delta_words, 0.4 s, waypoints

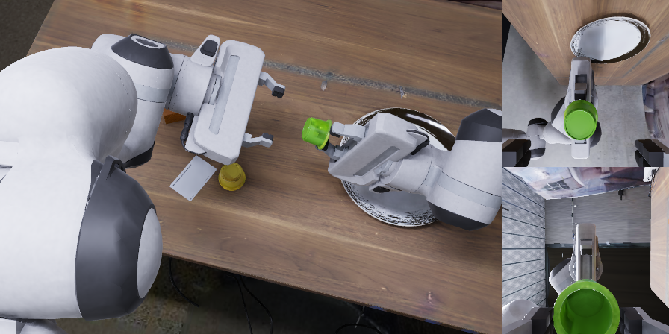R 128 801 397, -94 -26 23, -25 97 6, 49. L 33 776 425, 94 25 -22, 23 0 97, 77. Camera 1042, 0 92 40, 100 0 0

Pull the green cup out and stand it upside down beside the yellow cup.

R up 1 away 1 tipnear 1 tipleft 1 close 1 L right 67 down 17 near 19 tipleft 1 open 1
